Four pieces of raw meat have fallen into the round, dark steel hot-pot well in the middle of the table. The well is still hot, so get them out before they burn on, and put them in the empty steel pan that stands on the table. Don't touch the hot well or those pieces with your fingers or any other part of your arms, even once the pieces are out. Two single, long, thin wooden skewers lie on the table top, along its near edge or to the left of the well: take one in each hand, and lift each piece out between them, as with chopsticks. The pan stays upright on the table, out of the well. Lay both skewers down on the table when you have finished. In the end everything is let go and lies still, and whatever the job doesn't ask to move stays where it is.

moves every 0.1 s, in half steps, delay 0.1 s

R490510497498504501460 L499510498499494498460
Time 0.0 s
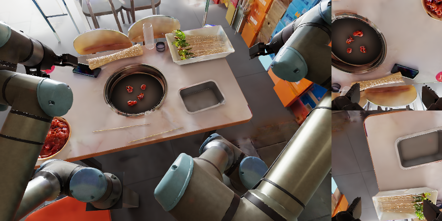C561 R582632381497588547400500493088 L399630370496587550400499493088

R481520492498508501460 L500520494497490497460
R457548483494522505460 L500548487493476494460
R439566475492530506471 L499568483492464491468
R416590468486542511488 L497594476489450486482
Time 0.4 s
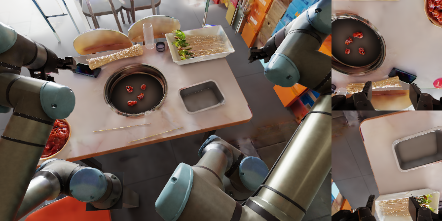C561 R577637379499589545400498502049 L399636369493588547401502483052

R407600464484546512494 L496602472488442484493
R401608462482552511500 L497610470487438481500
R401606460482552511500 L498608470487436481500
R401606462482554511500 L498610470485434481500
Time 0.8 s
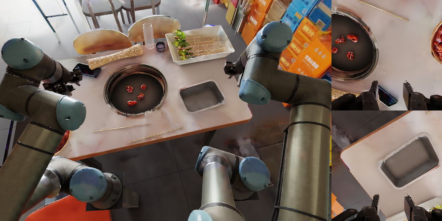C561 R560655372504594535405493532039 L399654364488592536415509448039

R399608459484554512500 L500610471485434481500
R399610461484554512500 L498612470485434481500
R399608459482552511500 L498610470485434481500
R401608462481552513500 L498608470485434481500
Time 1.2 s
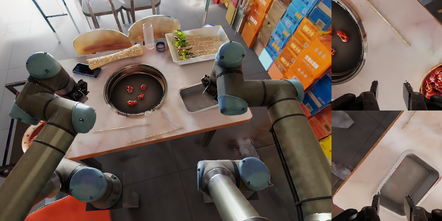C561 R542675365507597522423491563039 L399674359487597522445511417039

R399608459482552511500 L500608471485434481500
R399608461484552512500 L500610471487436481500
R399608459482552511500 L500610471485438481500
R408598464484546510500 L500600473488446484500
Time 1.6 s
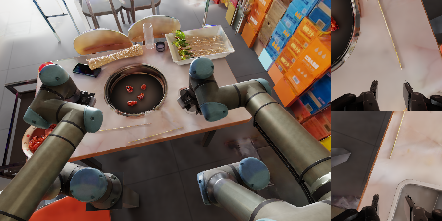C561 R524695358505599509448495585039 L398694353492599508485507401039

R418588467487540509500 L499590475488452486500
R442560476492528506500 L499562483492466491500
R461542484494518505500 L500542487493478494500
R483518493498508501500 L501516496499492498500
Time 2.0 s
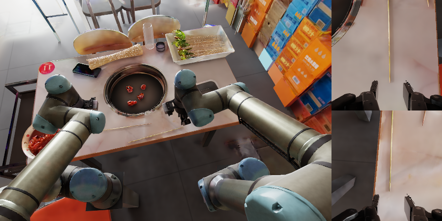C561 R510709353501600501470499595039 L398709349499600501513501401039

R493508496 L501508496
hold
hold
hold
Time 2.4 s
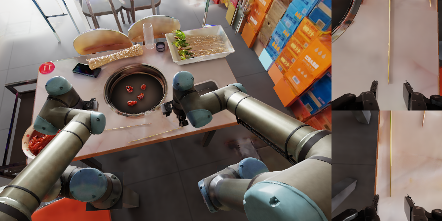C561 R509711352500600500472500596039 L398710349500600500515500401039

hold
R500506500500500500469 L502508501500500500469
R498514501500500500469 L502514501500500500469
R495532503500498500470 L506532502500500500470
R491544502500498500488 L508544502500500500485
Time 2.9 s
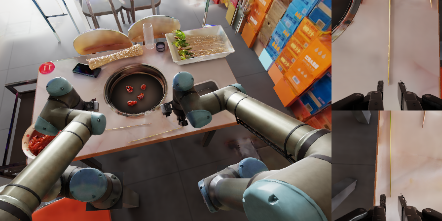C561 R508712352500600500472500596014 L399712349500600500515500401016

R491556502 L510556501
R493558502 L508556500
R496556501 L506556500
R498552499 L502552501
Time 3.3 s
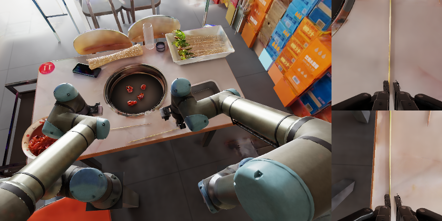C561 R507722353500600500471500596008 L400722349500600500515500401008

R498546499 L502546501
R500542500 L500540500
R500528500 L500526500
R501518498 L500518500
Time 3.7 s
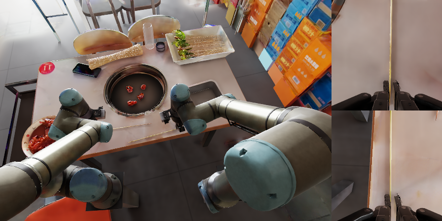C561 R507730353500600500471500596008 L400730349500600500515500401008

R500508500 L500508500
R500504500 L500504500
hold
hold
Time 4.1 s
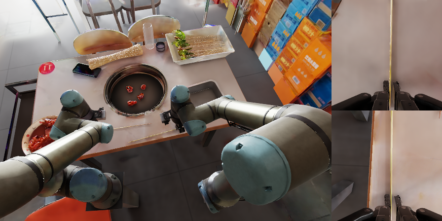C561 R507731353500600500471500596008 L400731349500600500515500401008

hold
R500502500 L499500502
R500504500 L499502502
R501506498
R501506498 L499502502
R501506498 L500504500
R500504500
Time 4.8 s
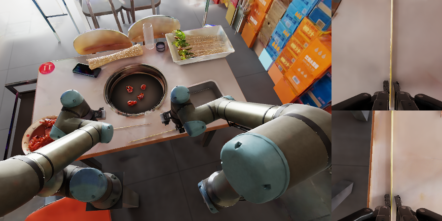C561 R507732352500600500471500596008 L400732350500600500515500401008

R500504500
hold
R500502500 L500504500
hold
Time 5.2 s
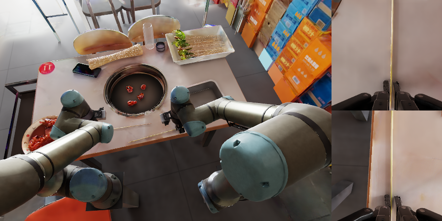C561 R507733353500600500471500596008 L400732350500600500515500401008

R501502498
R500502500
R500502500 L500502500
R500502500
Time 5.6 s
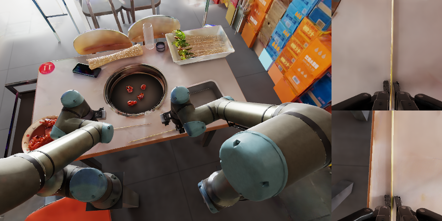C561 R507733352500600500471500596008 L400732350500600500515500401008

hold
R500502500 L500502500
hold
hold
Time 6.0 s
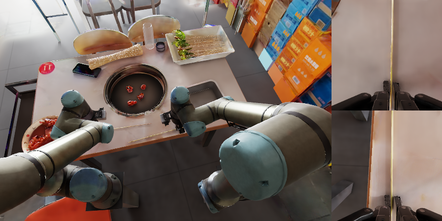C561 R507733352500600500471500596008 L400733350500600500515500401008

R500500500
hold
R500498500
R501496498
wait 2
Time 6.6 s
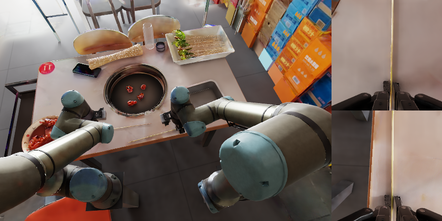C561 R507733352500600500471500596008 L400733350500600500515500401008

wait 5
L500502500
hold
hold
hold
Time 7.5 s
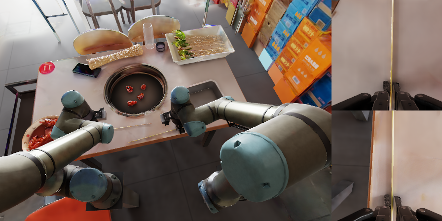C561 R507733352500600500471500596008 L400733350500600500515500401008

L500502500
hold
hold
hold
hold
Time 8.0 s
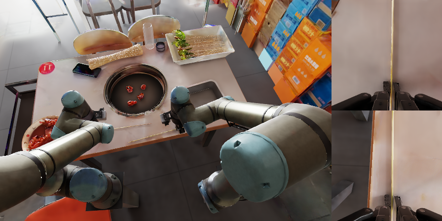C561 R507733352500600500471500596008 L400733350500600500515500401008

hold
L500498500
L500496500
L501494498
L499494502
L499496502
hold
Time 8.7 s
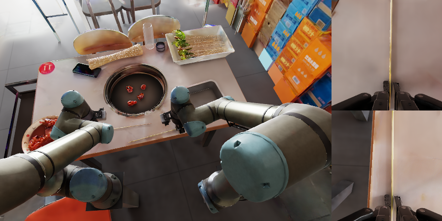C561 R507733352500600500471500596008 L400733349500600500515500401008

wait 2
R499502502 L499502502
R499504502 L499504502
R499504502 L502504501
R500504500 L501504498
hold
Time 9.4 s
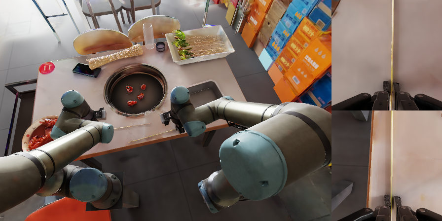C561 R507733353500600500471500596008 L400733350500600500515500401008

hold
hold
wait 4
R501502498500500500492 L500500500500500500492
R501502498500500500492 L500500500500500500492
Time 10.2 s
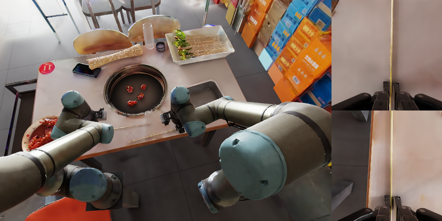C561 R507733353500600501471500596008 L400733350500600500515500401008

R501502498500500500492 L500500500500500500492
R501498498
hold
R501496498
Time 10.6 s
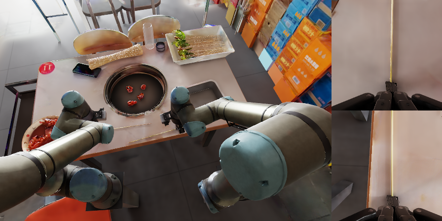C561 R507733352500600501471500596002 L400733350500600500515500401002

hold
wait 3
R500492500 L500494500
R500486500 L500488500
R501468502 L499470502
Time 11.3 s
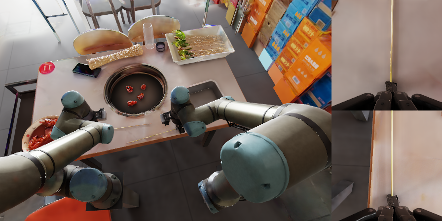C561 R507732352500600500471500596001 L400733349500600500515500401002

R501456502501500498499 L501458504
R508432515501504490499 L493444517501502502498
R515422525503508484499 L486440527500502506498
R524406545504516474499 L469438549500504513498
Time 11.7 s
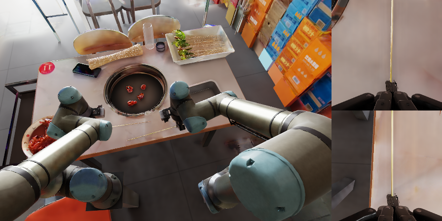C561 R508723354504600501473500596001 L400725351499600500514500401002

R532404553506518466499 L460438563499506516498
R535398565506522460499 L452440577500508521498
R537400565506520460499 L449438581499510523498
R531410576505520464499 L448440583499510523498
